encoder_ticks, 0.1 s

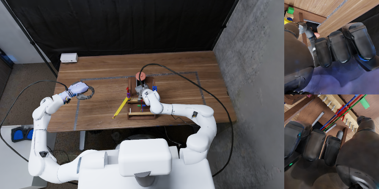R joints -1 -39 -80 -126 -47 -60 59, 501 7 144, -6 -10 -99, -100 -2 6, 42, tips -64 -140 237, -62 -193 238, -27 -148 136, -6 -149 133, 15 -156 127. L joints 69 64 -20 -94 9 -45 -33, 478 320 253, 9 -38 -92, 95 -26 19, 0, tips -45 170 221, -48 175 224, -23 156 128, -5 159 123, 14 165 116. Camera -113 17 1304, 48 -2 -87, -4 -100 0
2033,1607,1133,611,1513,1360,2721,42,-64,-140,237,-62,-193,238,-27,-148,136,-6,-149,133,15,-156,127,2830,2778,1816,981,2150,1537,1675,0,-45,170,221,-48,175,224,-23,156,128,-5,159,123,14,165,116

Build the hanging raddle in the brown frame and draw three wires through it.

1956,1567,1147,532,1514,1320,2651,34,-62,-144,237,-60,-188,237,-27,-148,137,-6,-149,133,15,-156,127,2861,2763,1755,1028,2151,1496,1679,0,-45,169,221,-47,174,223,-23,156,128,-4,159,124,14,165,116
